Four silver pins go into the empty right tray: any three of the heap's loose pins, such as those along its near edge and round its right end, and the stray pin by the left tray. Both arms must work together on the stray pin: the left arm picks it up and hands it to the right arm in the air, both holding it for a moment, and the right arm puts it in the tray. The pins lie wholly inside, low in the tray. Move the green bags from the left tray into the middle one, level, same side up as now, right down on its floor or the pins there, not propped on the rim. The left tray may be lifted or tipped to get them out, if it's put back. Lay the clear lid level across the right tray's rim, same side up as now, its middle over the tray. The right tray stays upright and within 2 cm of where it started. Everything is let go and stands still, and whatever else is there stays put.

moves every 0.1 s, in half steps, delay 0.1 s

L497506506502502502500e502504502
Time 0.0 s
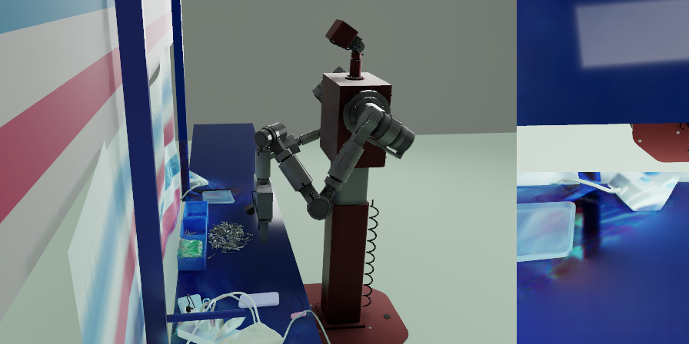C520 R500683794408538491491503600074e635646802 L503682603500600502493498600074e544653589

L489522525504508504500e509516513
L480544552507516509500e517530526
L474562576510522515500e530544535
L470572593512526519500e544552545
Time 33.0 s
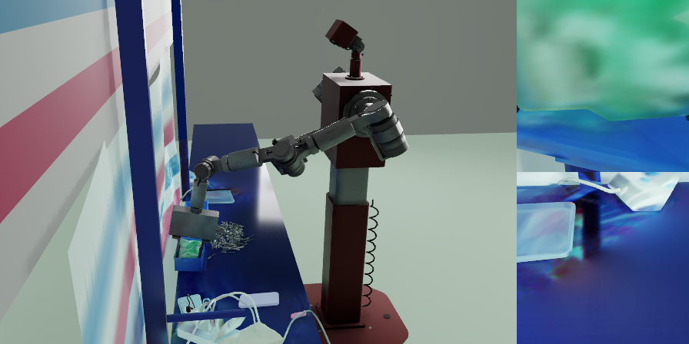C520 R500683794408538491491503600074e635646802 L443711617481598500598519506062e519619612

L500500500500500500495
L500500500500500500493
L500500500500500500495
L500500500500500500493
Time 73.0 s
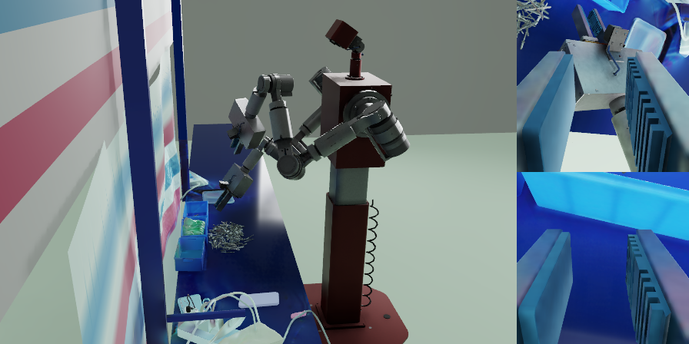C520 R463707703442580484471499596021e531658774 L480634669469582549457442569020e522627607

R614534434495516506500e587524435
R575512456495510506500e557510460
R530502483e524504486
R504500498
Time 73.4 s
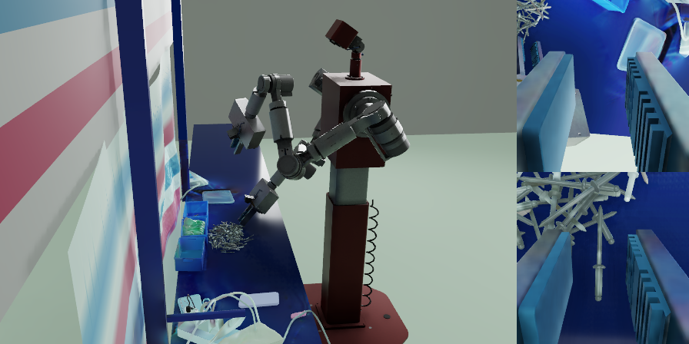C520 R483713691437577487481501598021e546662763 L480634669469582549457442569020e522627607

hold
hold
hold
R502504500500502500490
R502508500500502500490
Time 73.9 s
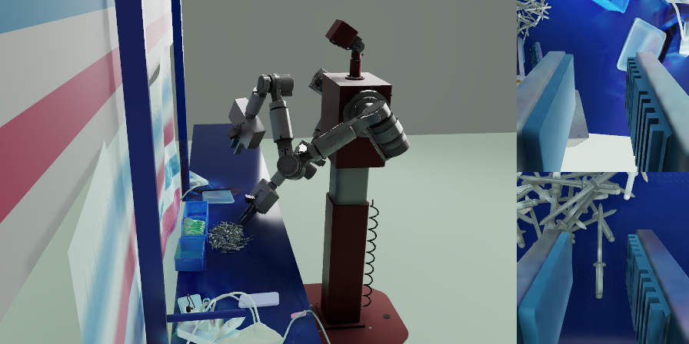C520 R483713691437577488482501598018e547662762 L480634669469582549457442569020e522627607

R502508500
R502506498e479492504
R500506498e476490503
R500508502
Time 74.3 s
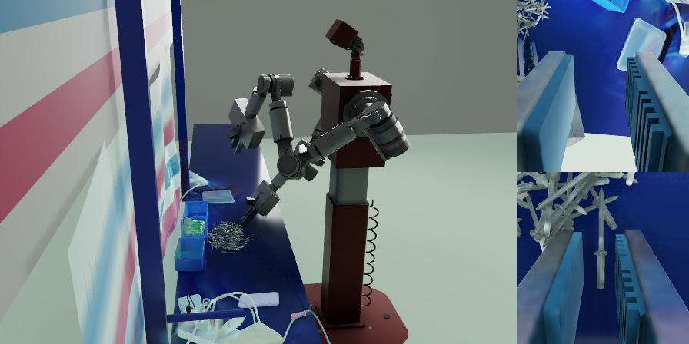C520 R484715691437577488483501598012e546662762 L480634669469582549457442569020e522627607

R500508502
R500506500
R500504500e482492502
Re478490502
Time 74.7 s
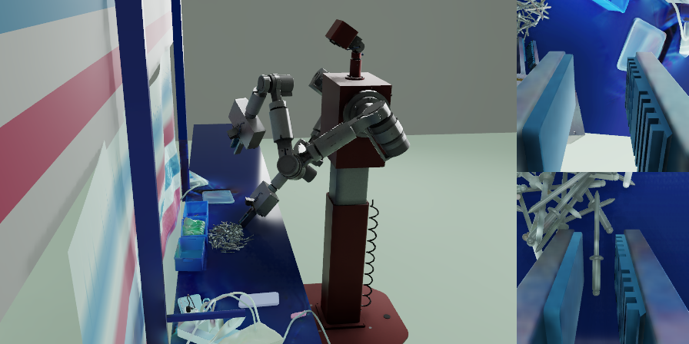C520 R483716691437577488483500598012e544661763 L480634669469582549457442569020e522627607

R498502500
hold
R500502500
R500500500
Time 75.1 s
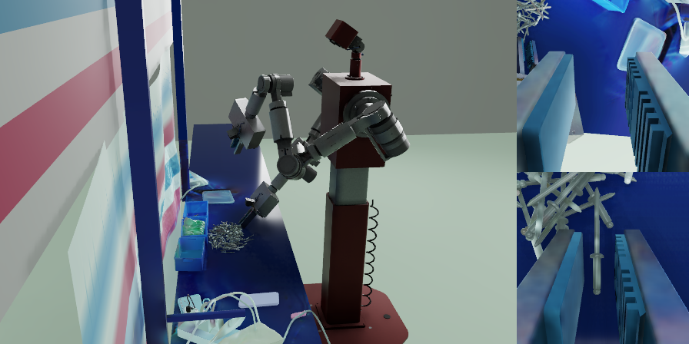C520 R483716691437576488483500598012e542660763 L480634669469582549457442569020e522627607

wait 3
R500500500500500500495
R500500500500500500495
R500500500500500500495
R500500500500500500495
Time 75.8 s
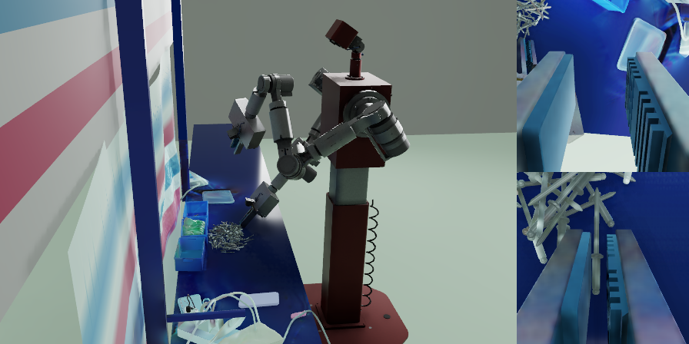C520 R483716691437577489483500598003e542660763 L480634669469582549457442569020e522627607

hold
hold
hold
R500500500500500500506
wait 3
R496476502
R490452503
R460442514500492500500
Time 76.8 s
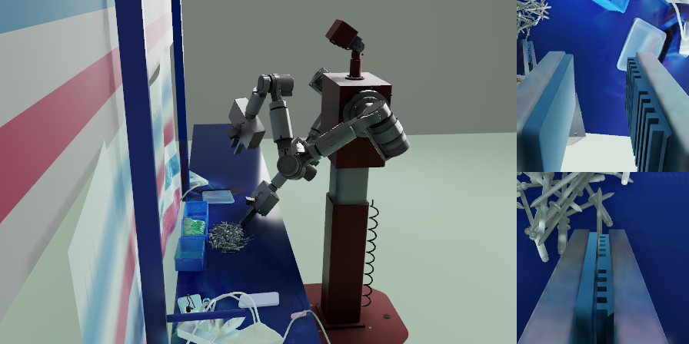C520 R483714691437577489483501599001e540660764 L480634669469582549457442569020e522627607

R437442524500484498500
R427444528502484496500e425464546
R422446532502486498500e425456546
R420442530500484498500
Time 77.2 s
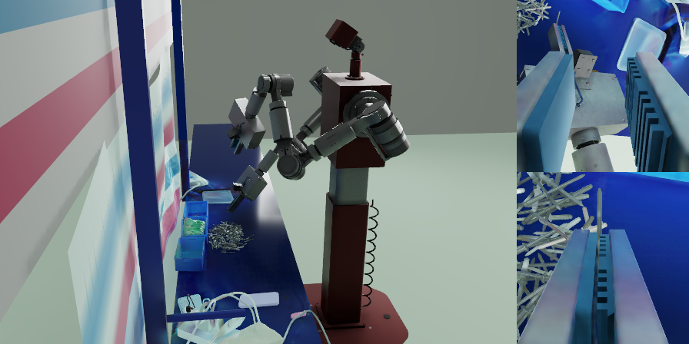C520 R470701696440578483472500596001e529654771 L480634669469582549457442569020e522627607

R422444530500484498500
R443458522500488498500
R458470516500492498500
R479486508
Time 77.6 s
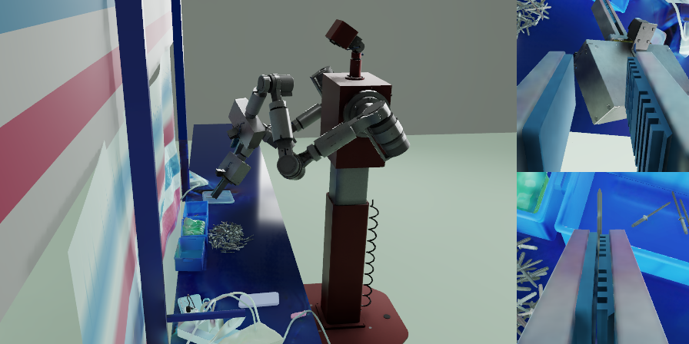C520 R456691701443579477462500593001e519647778 L480634669469582549457442569020e522627607

R496498502
hold
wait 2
R496506500502498500500e502502498
R484526500502492498500e504504500
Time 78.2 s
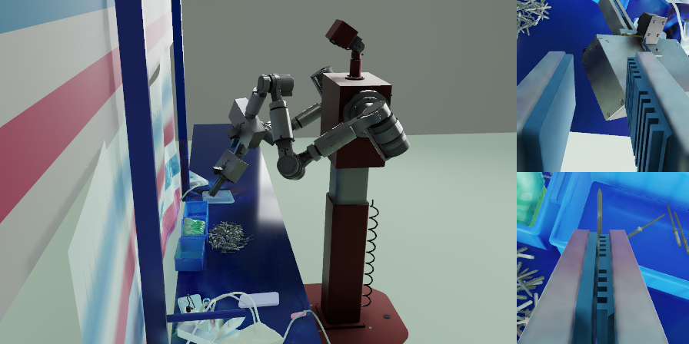C520 R454690702444579476461500592001e518646779 L480634669469582549457442569020e522627607

R470548503502486496500e506508505
R460562502501482494500e508510505
R450570513498480496500e508512505
R448568521498482500500e509514507
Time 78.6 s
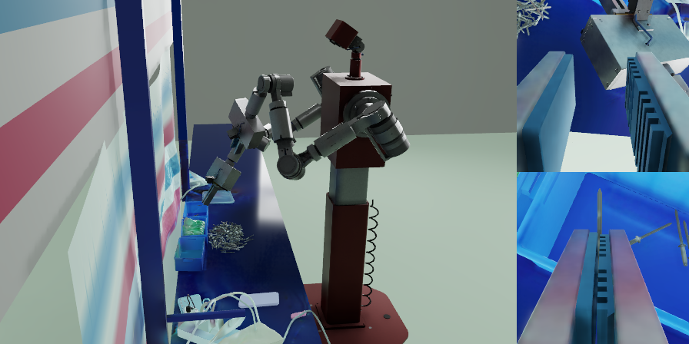C520 R447701702449581471450500586001e519648780 L480634669469582549457442569020e522627607

R453562525498486502500e508510505
R461550526498492502500e506508505
R476530520498496502500e504506502
R491510507e502504502
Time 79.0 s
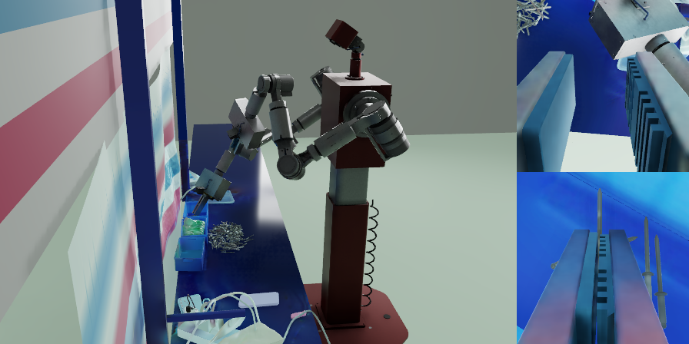C520 R438713708451580465442500582001e520650781 L480634669469582549457442569020e522627607

hold
hold
hold
hold
R500474500500500500540
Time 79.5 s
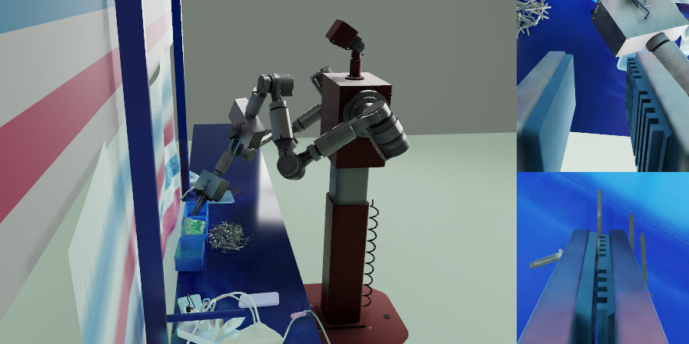C520 R437714708451580465442500581001e520650781 L480634669469582549457442569020e522627607

R500450502500500500540
R498442520502508496540
R498442534503516490533e470466519
R495450548505520486517e468462515
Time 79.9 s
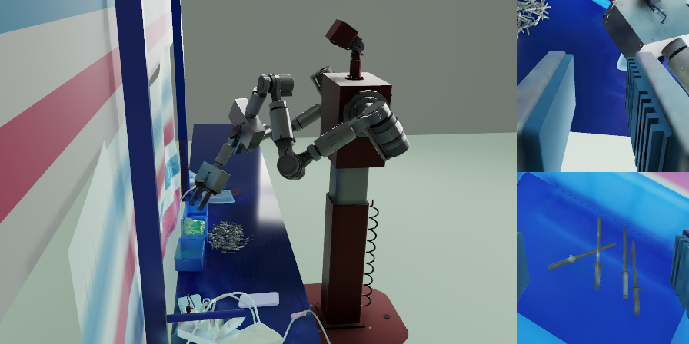C520 R438704710452581467445502583063e518647783 L480634669469582549457442569020e522627607

R494458558506524485500
R495470546503520486500
R499478532503512490500
R499488514502506496500
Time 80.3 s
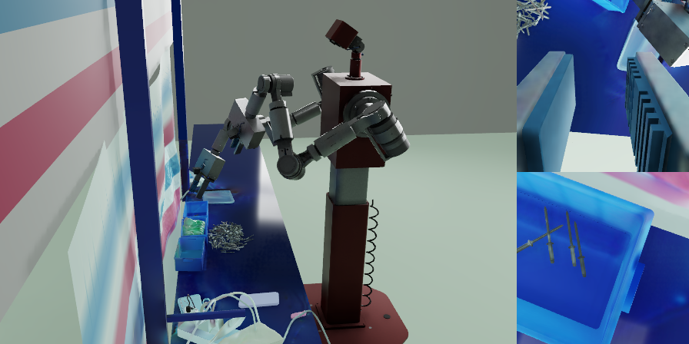C520 R437696720457587477458503591073e513641785 L480634669469582549457442569020e522627607

R498498504
hold
hold
hold
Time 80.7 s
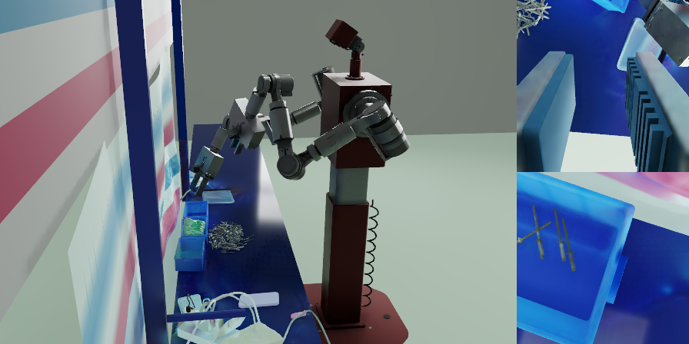C520 R436695722457588478460503592073e512641787 L480634669469582549457442569020e522627607

R486538579503516492500e505514525
R476610729510546477500e519536568
R491622760515552473500e522538575
R504560631507526487500e512516535
R502510520
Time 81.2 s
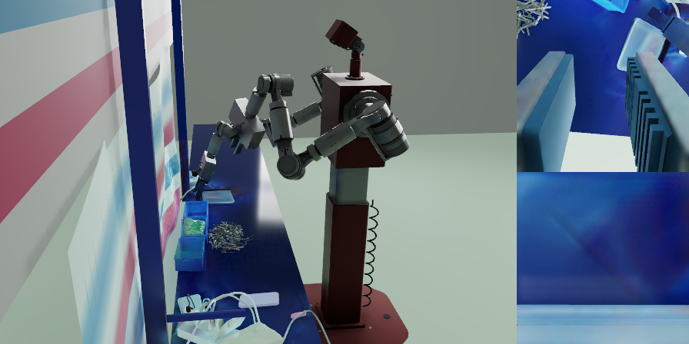C520 R434714760466594495486500599073e515646796 L480634669469582549457442569020e522627607

hold
hold
hold
R502508500
R504516500
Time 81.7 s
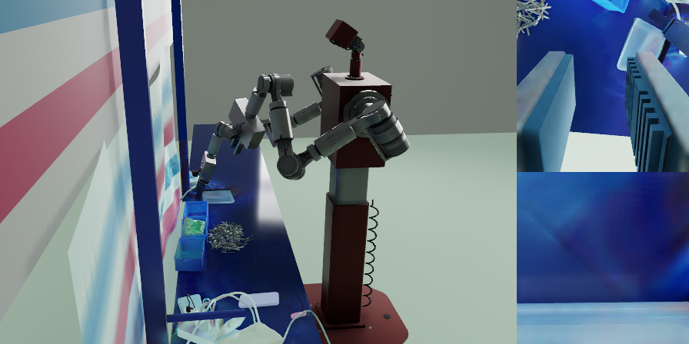C520 R434714761466594495487500599073e516646797 L480634669469582549457442569020e522627607

R506516501
R508516501
R520510504
R529502507500502500500
